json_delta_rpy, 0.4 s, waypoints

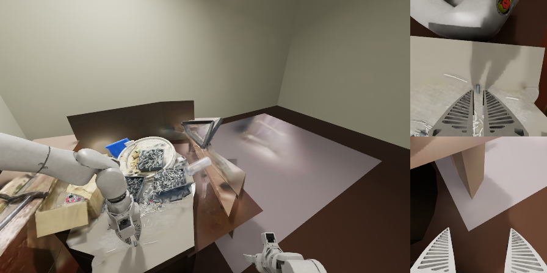R 432 -216 -152, 50 2 -87, 1 -100 -2, 119. L 408 307 32, 0 0 -100, -54 84 0, 20. Base. Camera 40 23 698, 87 1 -49, 1 -100 0

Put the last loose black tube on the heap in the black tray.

{"right": {"position": {"x": 0.0, "y": 0.0, "z": 0.1}}, "left": {"position": {"x": -7.0, "y": -3.5, "z": -16.1}, "rotation": {"roll": -0.1, "pitch": 0.5, "yaw": 0.3}}, "base": {"forward": -0.1, "left": 0.0, "turn_left": 0.0}}
